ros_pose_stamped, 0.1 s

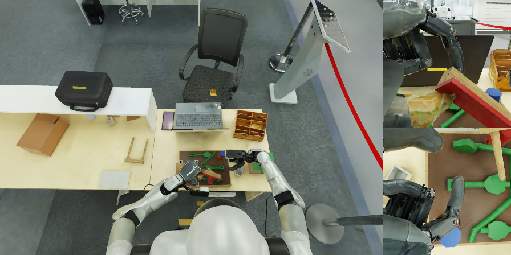R 403 -159 176, -56 60 -57, 83 45 -34, 33, tips 26 107 127, 18 146 136, 2 107 74, -20 110 78, -39 109 74. L 361 -24 220, 20 -57 -80, -79 39 -47, 23, tips 56 -114 113, 57 -144 129, 28 -105 68, 7 -114 72, -12 -119 68. Camera 79 48 1291, 46 -1 -89, -4 -100 -1
right_pose: {position: {x: 0.4028, y: -0.1595, z: 0.1758}, orientation: {x: -0.517, y: -0.719, z: -0.091, w: 0.456}}
right_gripper: {position: 0.0325}
right_thumb: {thumb_x: 0.0265, thumb_y: 0.1073, thumb_z: 0.1267}
right_index: {index_x: 0.0181, index_y: 0.1461, index_z: 0.1360}
right_middle: {middle_x: 0.0020, middle_y: 0.1070, middle_z: 0.0741}
right_ring: {ring_x: -0.0195, ring_y: 0.1099, ring_z: 0.0777}
right_little: {little_x: -0.0394, little_y: 0.1085, little_z: 0.0741}
left_pose: {position: {x: 0.3609, y: -0.0241, z: 0.2201}, orientation: {x: 0.456, y: -0.831, z: 0.314, w: 0.053}}
left_gripper: {position: 0.0231}
left_thumb: {thumb_x: 0.0556, thumb_y: -0.1140, thumb_z: 0.1133}
left_index: {index_x: 0.0573, index_y: -0.1441, index_z: 0.1286}
left_middle: {middle_x: 0.0284, middle_y: -0.1051, middle_z: 0.0677}
left_ring: {ring_x: 0.0073, ring_y: -0.1143, ring_z: 0.0719}
left_little: {little_x: -0.0125, little_y: -0.1195, little_z: 0.0681}

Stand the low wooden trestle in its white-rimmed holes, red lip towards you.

right_pose: {position: {x: 0.4055, y: -0.1512, z: 0.1787}, orientation: {x: -0.498, y: -0.728, z: -0.094, w: 0.462}}
right_gripper: {position: 0.0372}
right_thumb: {thumb_x: 0.0268, thumb_y: 0.1082, thumb_z: 0.1262}
right_index: {index_x: 0.0181, index_y: 0.1457, index_z: 0.1359}
right_middle: {middle_x: 0.0020, middle_y: 0.1070, middle_z: 0.0740}
right_ring: {ring_x: -0.0195, ring_y: 0.1099, ring_z: 0.0776}
left_pose: {position: {x: 0.3502, y: 0.0070, z: 0.2292}, orientation: {x: 0.479, y: -0.812, z: 0.316, w: 0.104}}
left_gripper: {position: 0.0000}
left_index: {index_x: 0.0572, index_y: -0.1440, index_z: 0.1286}
